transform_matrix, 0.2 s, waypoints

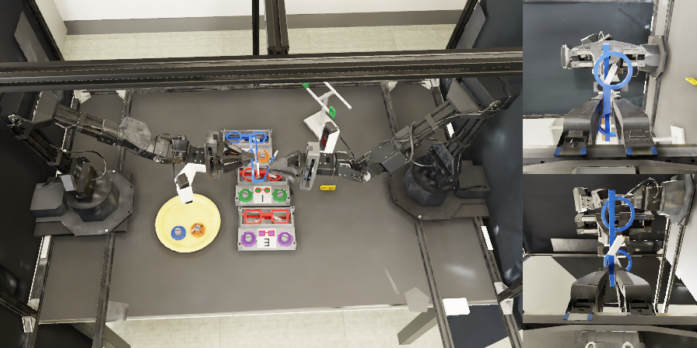R -62 -19 273, 8 99 5, -2 6 -100, 6. L -40 35 275, -15 -99 -3, 0 3 -100, 7. Camera -628 38 1175, 52 -3 -86, -5 -100 0
right matrix: 0.996 -0.021 0.085 -0.062 -0.084 0.056 0.995 -0.019 -0.025 -0.998 0.054 0.273; gripper: 0.006
left matrix: -0.989 0.004 -0.145 -0.040 0.145 0.030 -0.989 0.035 0.001 -1.000 -0.030 0.275; gripper: 0.007

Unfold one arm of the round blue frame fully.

right matrix: 0.885 -0.029 0.466 -0.085 -0.464 0.048 0.884 -0.039 -0.048 -0.998 0.029 0.271; gripper: 0.004
left matrix: -0.990 0.004 -0.144 -0.042 0.144 0.027 -0.989 0.035 0.000 -1.000 -0.028 0.275; gripper: 0.000
